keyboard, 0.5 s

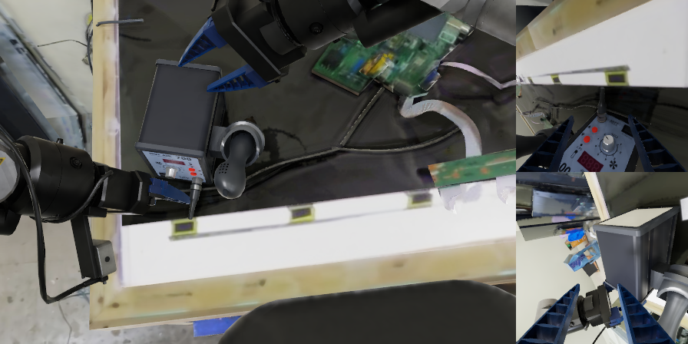R -75 516 309, -78 62 -8, 61 74 -28, 49. L -138 647 175, 57 82 6, -82 56 13, 69. Camera 720, 0 95 32, 100 0 0

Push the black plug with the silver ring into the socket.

R> d1 r1 w1
